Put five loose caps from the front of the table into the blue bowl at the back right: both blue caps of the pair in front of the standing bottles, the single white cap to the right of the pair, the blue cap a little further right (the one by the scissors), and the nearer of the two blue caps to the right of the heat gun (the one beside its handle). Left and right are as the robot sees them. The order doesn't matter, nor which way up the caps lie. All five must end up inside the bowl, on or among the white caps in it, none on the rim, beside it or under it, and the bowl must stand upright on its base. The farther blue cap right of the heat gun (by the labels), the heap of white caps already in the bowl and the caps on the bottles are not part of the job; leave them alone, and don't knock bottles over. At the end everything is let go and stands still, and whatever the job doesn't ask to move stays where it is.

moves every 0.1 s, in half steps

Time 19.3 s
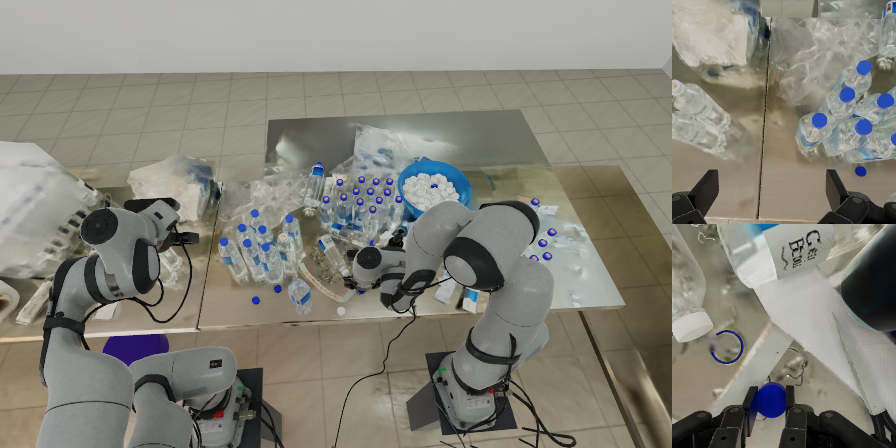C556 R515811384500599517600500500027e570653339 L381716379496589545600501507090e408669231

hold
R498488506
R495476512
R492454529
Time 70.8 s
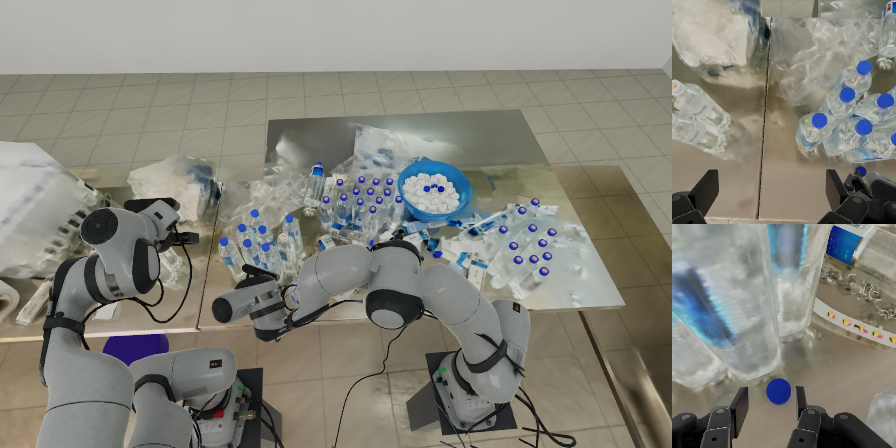C556 R434799381520581555594500465044e525686334 L381716379496589545600501507090e408669231

R506496498
R506496498
R504496498
R504496498
R502496498
R502496498
R502496498
R502498498
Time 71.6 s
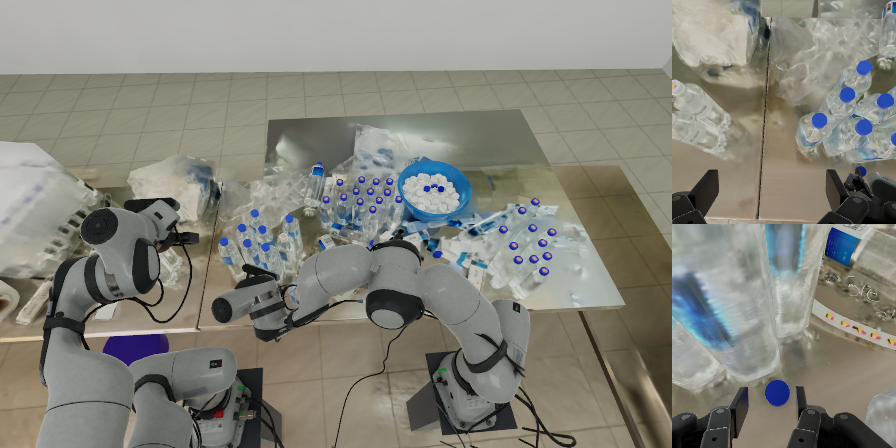C556 R435799381521581556594500465044e526686334 L381716379496589545600501507090e408669231

R502498496
R504500496
R504500498
R504502498
hold
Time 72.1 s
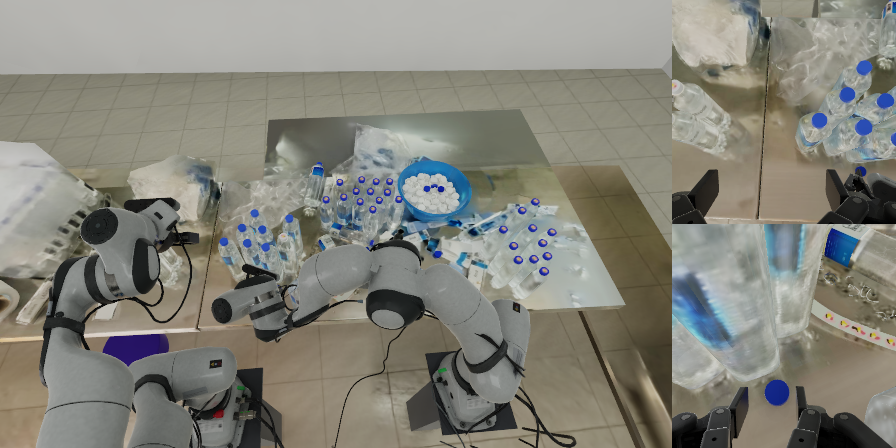C556 R435799381521581556594500465044e526686334 L381716379496589545600501507090e408669231

hold
hold
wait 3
R502514504
R503528510
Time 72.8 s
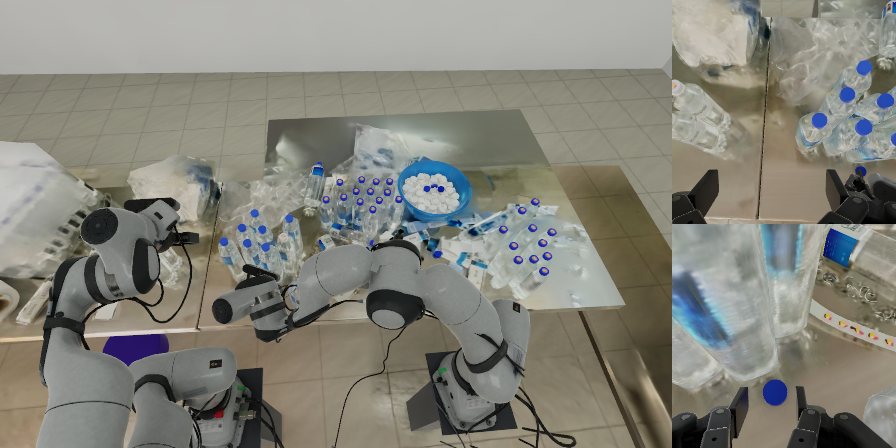C556 R435799381521580556594500465044e526686334 L381716379496589545600501507090e408669231

R505542514
R503552518
R497558518
R491560517
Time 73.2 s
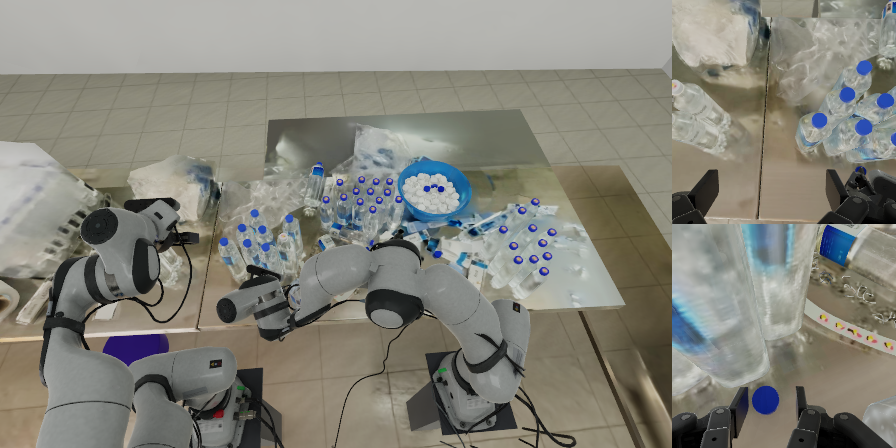C556 R438803383522580555594498465044e525687334 L381716379496589545600501507090e408669231

R487554515
R485546515
R483536513
R479528512500498506500
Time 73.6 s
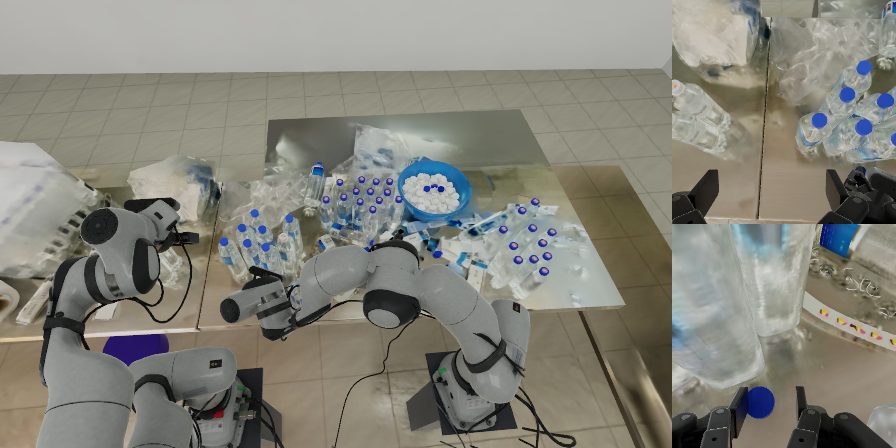C556 R439807384523580555594497465044e525688335 L381716379496589545600501507090e408669231

R479524512502498506500
R479522512502498506500
R479520510
R481522509
R481522509
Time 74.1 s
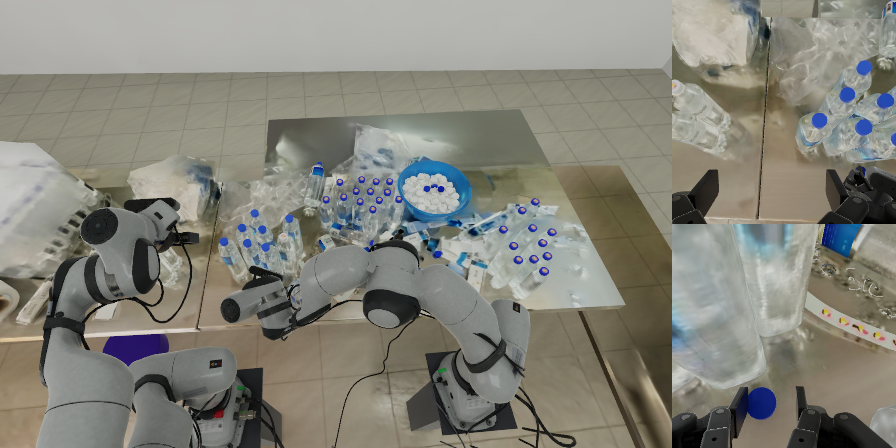C556 R439807384522580555594498466044e525689335 L381716379496589545600501507090e408669231

R481522509
R483520509
R485514507
R488506505
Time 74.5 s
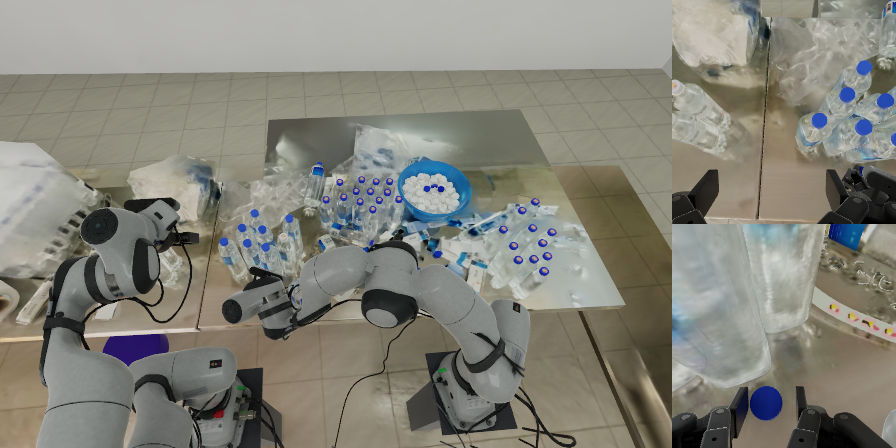C556 R437810385520581555594500466044e524690336 L381716379496589545600501507090e408669231

R490500503
R494496500
R498496498
R502496496
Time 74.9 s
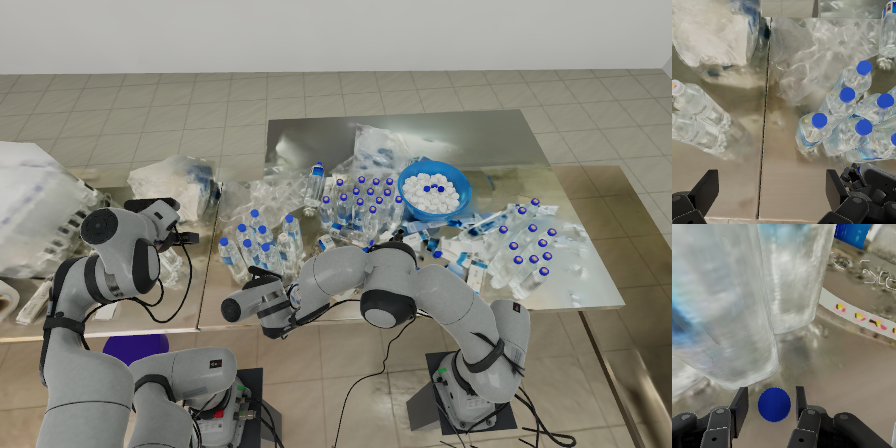C556 R436810385520581555594501466044e524691336 L381716379496589545600501507090e408669231

R502498496
R504498496
R504498496
R504498496
R504498498
R504498498
R506498498
R506498498
R506498498
R506498498
R504498498
R504498498
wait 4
R502496500500500500460
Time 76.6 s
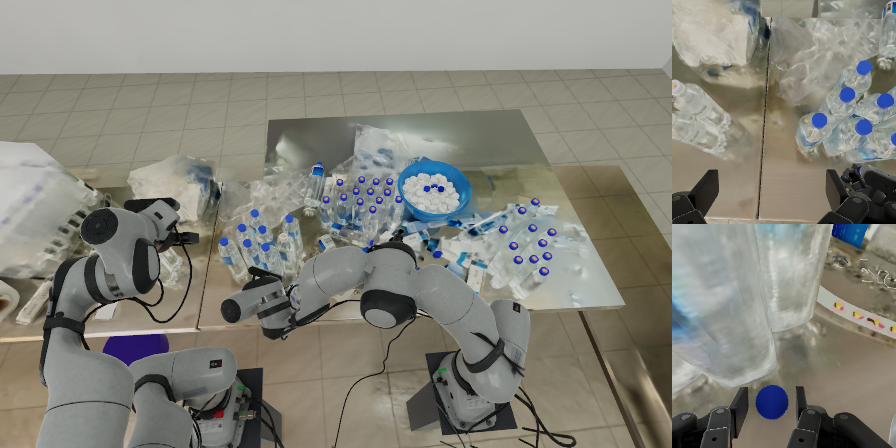C556 R436811385520581555594500466044e524691336 L381716379496589545600501507090e408669231

R500496500500500500460
R500496500500500500460
R502496500500500500473
R502498500500500500474
